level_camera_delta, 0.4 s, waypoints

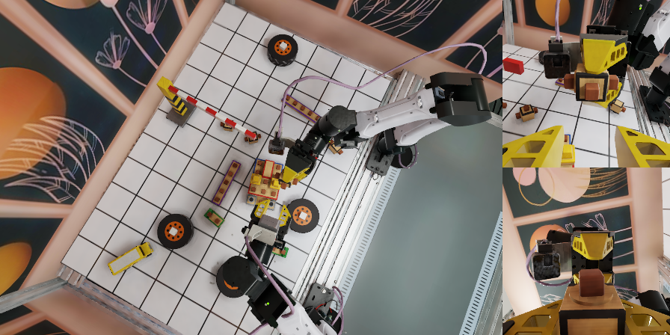R 90 673 95, -60 -9 -80, 9 98 -18, 31. L 59 669 28, 37 15 92, 92 -17 -34, 31. Camera 924, 0 98 18, 100 0 0

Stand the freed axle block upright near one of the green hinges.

R500500500500500500487 L518499543503498501501
